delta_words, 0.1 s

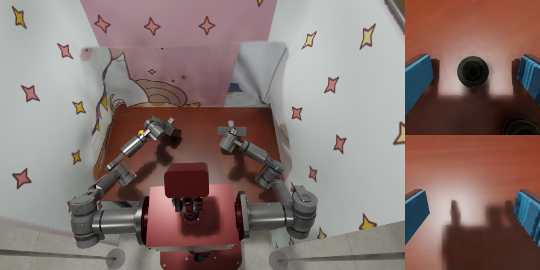R 130 1175 662, 3 87 50, 100 -1 -6, 74. L -197 1230 718, 27 86 42, 83 1 -55, 74. Camera 1257, -2 88 48, 100 2 0

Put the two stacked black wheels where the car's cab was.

R right 0 L left 8 up 23 near 8 tipaway 0 open 1
